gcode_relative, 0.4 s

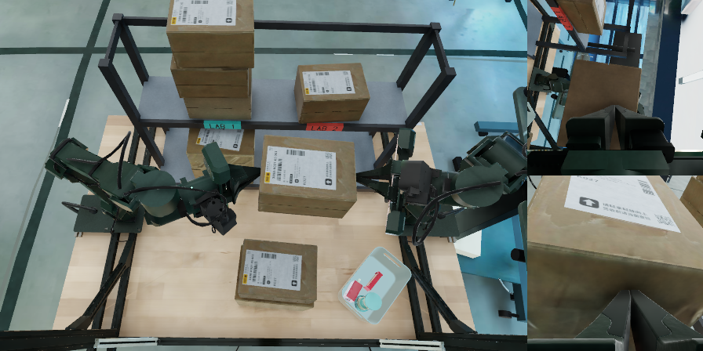R -78 -144 488, 27 91 -32, 94 -18 29, 0. L -68 47 486, 43 -90 -8, 15 -2 99, 0. Camera -331 45 1028, 43 -2 -90, 0 -100 3

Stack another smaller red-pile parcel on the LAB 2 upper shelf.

T1 G91 G1 X53.5 Y-18.0 Z39.8 A0.9 B0.7 C-2.4 S0.0
T2 G91 G1 X44.8 Y-16.4 Z32.5 A-1.7 B-0.2 C1.6 S0.0
